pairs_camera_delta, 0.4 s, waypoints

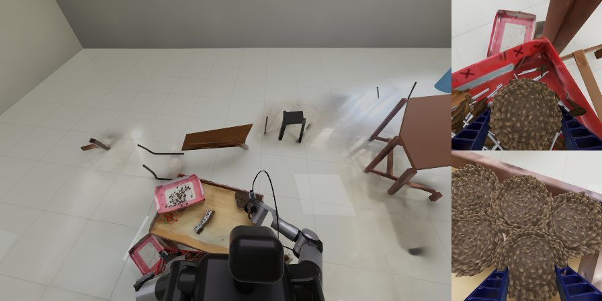R 181 394 1311, -7 8 99, 99 -12 8, 48. L -378 757 1276, -47 29 83, 53 -65 54, 77. Camera 1302, -1 -64 -77

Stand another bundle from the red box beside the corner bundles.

R: position x=+0 y=+1 z=+0 rotation rx=-0.1 ry=-0.1 rz=+0.0 grip=+12 | L: position x=+0 y=+0 z=+0 rotation rx=+0.0 ry=-0.3 rz=-0.4 grip=-41
